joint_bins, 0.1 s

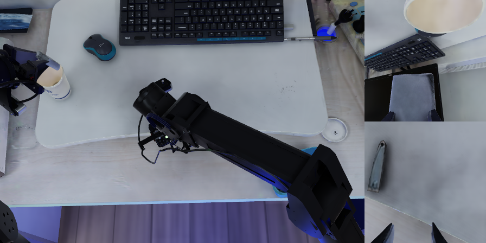R joints 51 127 111 -51 14 21, 359 82 35, 38 14 -91, 46 -89 5, 34. L joints 22 101 95 -46 44 -134, 464 348 181, 63 -49 -60, 63 78 2, 29. Camera 2 1 864, 41 7 -91, -1 -100 -8

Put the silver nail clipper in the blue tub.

130 135 139 123 131 134 98 129 132 133 125 126 128 0
